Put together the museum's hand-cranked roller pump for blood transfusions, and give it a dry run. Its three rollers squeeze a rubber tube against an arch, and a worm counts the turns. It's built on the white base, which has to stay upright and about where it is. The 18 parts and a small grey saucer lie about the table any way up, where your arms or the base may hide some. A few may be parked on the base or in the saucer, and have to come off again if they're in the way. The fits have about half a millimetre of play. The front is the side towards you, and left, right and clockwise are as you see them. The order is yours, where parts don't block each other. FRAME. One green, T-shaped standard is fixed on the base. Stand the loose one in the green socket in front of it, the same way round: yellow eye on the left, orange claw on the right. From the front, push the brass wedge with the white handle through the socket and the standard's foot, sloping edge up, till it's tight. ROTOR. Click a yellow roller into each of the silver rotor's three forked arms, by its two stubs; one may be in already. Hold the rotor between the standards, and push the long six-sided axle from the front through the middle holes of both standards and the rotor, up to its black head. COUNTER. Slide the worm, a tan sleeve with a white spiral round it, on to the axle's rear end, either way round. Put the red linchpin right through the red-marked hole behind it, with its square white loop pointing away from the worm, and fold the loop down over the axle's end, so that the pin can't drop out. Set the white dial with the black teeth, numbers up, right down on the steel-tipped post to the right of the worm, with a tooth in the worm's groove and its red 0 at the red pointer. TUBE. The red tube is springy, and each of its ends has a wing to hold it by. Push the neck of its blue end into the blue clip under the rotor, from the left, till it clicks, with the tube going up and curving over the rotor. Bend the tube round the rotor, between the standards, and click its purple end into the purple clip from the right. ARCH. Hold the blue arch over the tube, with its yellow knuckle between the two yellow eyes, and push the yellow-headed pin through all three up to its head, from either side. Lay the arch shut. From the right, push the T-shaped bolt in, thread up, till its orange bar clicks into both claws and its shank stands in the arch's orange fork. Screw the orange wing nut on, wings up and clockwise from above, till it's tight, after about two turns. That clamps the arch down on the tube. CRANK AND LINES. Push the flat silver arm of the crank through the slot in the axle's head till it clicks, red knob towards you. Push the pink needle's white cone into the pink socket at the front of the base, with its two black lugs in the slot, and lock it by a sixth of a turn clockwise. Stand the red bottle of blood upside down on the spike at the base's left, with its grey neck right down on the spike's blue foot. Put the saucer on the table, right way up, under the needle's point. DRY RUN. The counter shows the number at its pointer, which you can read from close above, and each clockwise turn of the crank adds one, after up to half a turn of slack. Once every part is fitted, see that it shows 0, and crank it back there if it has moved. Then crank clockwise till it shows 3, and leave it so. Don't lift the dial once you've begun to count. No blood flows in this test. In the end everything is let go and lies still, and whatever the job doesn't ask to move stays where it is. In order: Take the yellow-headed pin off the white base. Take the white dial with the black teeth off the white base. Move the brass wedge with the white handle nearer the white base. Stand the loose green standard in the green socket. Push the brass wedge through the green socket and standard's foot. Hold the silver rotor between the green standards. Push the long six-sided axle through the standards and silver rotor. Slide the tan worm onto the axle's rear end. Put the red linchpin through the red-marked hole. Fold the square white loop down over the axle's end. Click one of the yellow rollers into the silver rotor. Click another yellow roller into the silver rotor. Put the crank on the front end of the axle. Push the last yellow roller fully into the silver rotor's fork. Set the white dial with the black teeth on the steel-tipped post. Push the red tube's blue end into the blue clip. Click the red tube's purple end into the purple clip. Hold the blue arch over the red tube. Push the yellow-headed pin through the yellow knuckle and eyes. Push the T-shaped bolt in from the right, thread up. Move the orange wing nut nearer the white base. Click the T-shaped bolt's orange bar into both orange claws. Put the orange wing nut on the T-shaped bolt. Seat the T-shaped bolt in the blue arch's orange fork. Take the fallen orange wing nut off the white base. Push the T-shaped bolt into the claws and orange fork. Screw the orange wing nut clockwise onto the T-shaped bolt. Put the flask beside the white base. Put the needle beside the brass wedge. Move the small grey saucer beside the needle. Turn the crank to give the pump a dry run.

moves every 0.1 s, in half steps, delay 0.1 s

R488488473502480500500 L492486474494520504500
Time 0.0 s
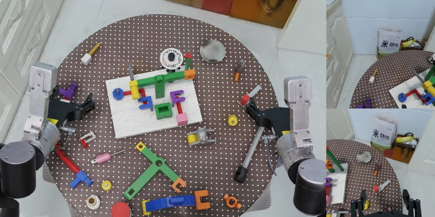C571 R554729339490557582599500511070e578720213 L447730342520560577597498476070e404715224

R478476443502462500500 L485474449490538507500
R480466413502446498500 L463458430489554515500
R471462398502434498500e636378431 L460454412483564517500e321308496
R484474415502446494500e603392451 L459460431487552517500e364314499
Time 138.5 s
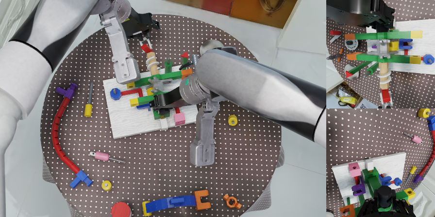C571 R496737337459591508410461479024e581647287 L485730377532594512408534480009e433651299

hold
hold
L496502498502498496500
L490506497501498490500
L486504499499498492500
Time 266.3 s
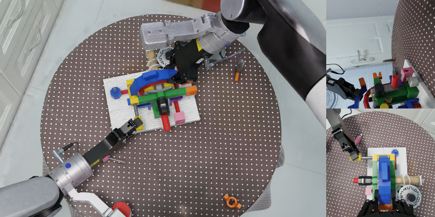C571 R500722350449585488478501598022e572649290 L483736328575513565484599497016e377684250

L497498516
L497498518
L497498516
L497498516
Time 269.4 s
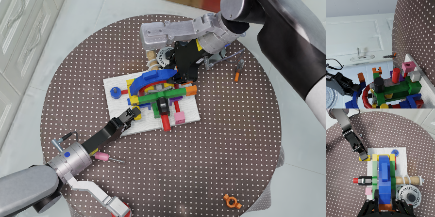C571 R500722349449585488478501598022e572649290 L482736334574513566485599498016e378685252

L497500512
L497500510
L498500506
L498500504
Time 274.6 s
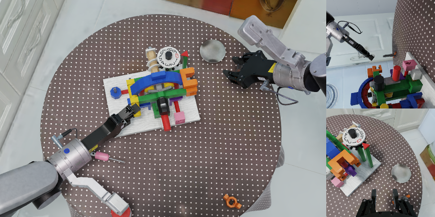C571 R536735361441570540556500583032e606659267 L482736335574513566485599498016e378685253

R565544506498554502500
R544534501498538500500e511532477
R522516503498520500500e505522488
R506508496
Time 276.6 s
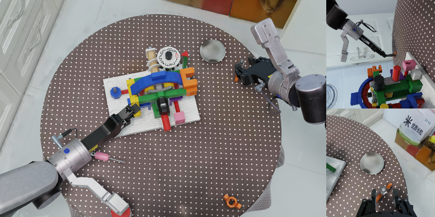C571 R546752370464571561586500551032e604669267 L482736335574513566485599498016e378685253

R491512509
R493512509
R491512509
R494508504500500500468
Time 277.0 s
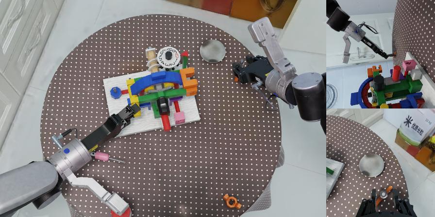C571 R545754372464571561586501551032e602671269 L482736335574513566485599498016e378685253

R494504500500500500468
R498502500500500500480
R498502500500500500487
R496500500500500500487
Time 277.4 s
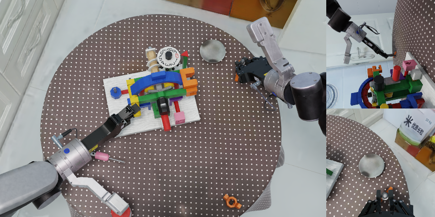C571 R545754372464571561586501551014e602671269 L482736335574513566485599498016e378685253

R496500500500500500487
hold
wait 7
R500480500
R500458500
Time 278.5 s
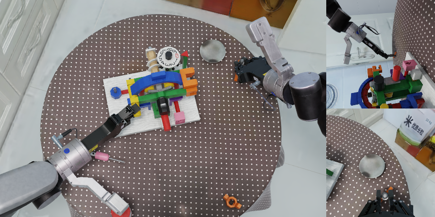C571 R544754372464571560586501551014e602671269 L482736335574513566485599498016e378685253

R479434489504488500490
R458424475504476500490
R435426458502466500490
R427430453502462500490
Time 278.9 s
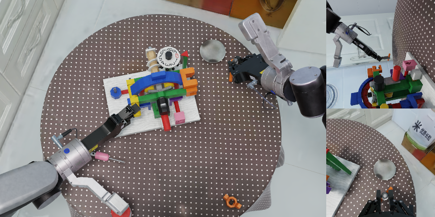C571 R537743367457571556579500561014e604666268 L482736335574513566485599498016e378685253

R420434449502460500490
R420434449502460500490e500484502
R439446462502470500490e498492504
R454458475502480502490
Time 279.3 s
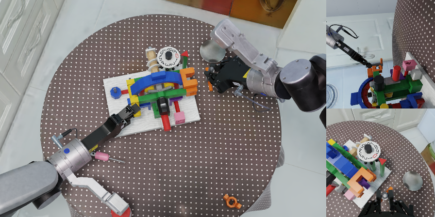C571 R522731356444571542560500580014e605661268 L482736335574513566485599498016e378685253

R479480487500490500490
R492490499
R500496502
R500496504
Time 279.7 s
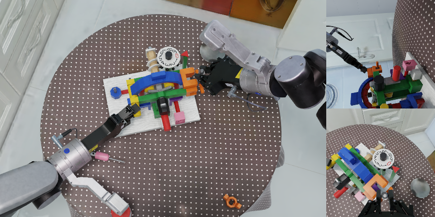C571 R517728354441571538554500584014e605660269 L482736335574513566485599498016e378685253

R500496504
R500496502
R500496502
R502496502
R502496502
R500496502
R500496502
R502496502
R502496502
R500496502
R500496502
R502496502
R502496502
R500496502
R500496502
R502496502
R502496502
R500496502
R500496502
R502496502
R502496502
R498494502502500506490
R494490504503500510490
R494494500501500508490
R492496501498502506490
R492498501
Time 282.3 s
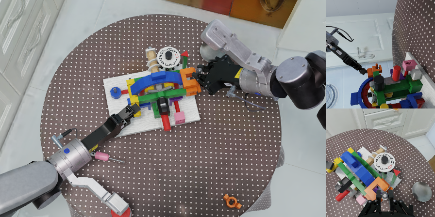C571 R516727354437568538554502584014e605661268 L482736335574513566485599498016e378685253

R492498501
R492498501
R492498499
R492498499
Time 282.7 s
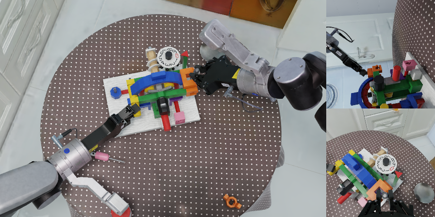C571 R514727354437568538555503584014e605662269 L482736335574513566485599498016e379685253

R492496501
R490496499
R488496499
R484496497502498500490
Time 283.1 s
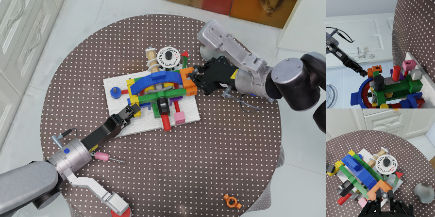C571 R514727354438568539555503583014e604662269 L482736335574513566485599498016e379685253

R484496495502498498490
R488498497503498492490
R494496502503500488490
R494496500503500488490
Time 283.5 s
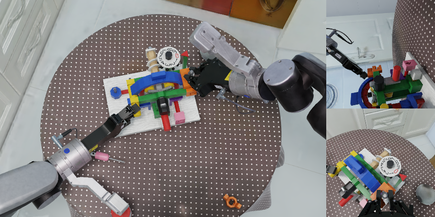C571 R511727353439569539555501584014e603662270 L482736335574513566485599498016e379685253

R494496500505500488490
R496498500503498492490
R496496502
hold
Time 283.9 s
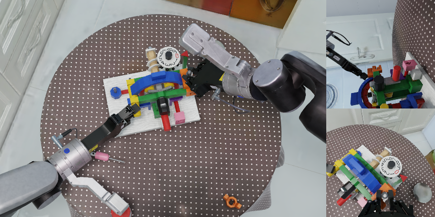C571 R511727353445573540554495584014e602660272 L482736335574513566485599498016e379685253

hold
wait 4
R500498500500500502514
R500500500500500500507
R500500500500500500505
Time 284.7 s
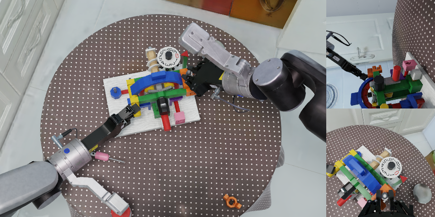C571 R510727353445573540554495584018e602660272 L482736335574513566485599498016e379685253

hold
hold
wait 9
R513484491
R527468482
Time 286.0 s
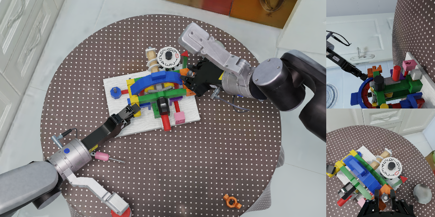C571 R510727353445573540554495584021e602660272 L482736335574513566485599498016e379685253

R536462464502490494500
R541470447503480486500
R539502423504460472540
R536530405505444460540
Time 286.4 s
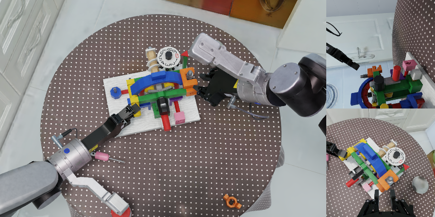C571 R518722343447577534543490590027e607655266 L482736335574513566485599498016e379685253

R529542396505436456528
R529542398507436455510e504478494
R529542398507436455500e500482498
R527544394505436456500
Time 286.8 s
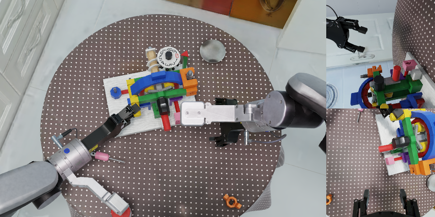C571 R525731323463591518494479598060e609649264 L482736335574513566485599498016e379685253

R527544394505436456500
R527544394505434456500
R529544392503434454500
R529544392503434454500
